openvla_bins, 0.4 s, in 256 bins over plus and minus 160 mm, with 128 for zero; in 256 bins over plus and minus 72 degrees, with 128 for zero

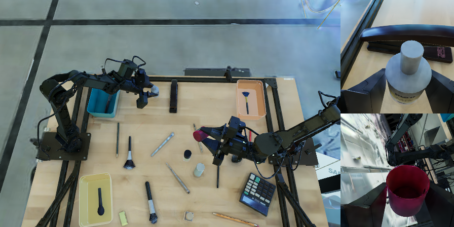R 105 69 758, -93 -32 15, -14 71 69, 37. L -76 -105 1122, 81 15 57, 12 90 -41, 37. Camera 1046, 0 -41 -91

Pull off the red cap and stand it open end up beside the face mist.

128 128 128 128 128 128 0 129 130 132 128 128 128 0
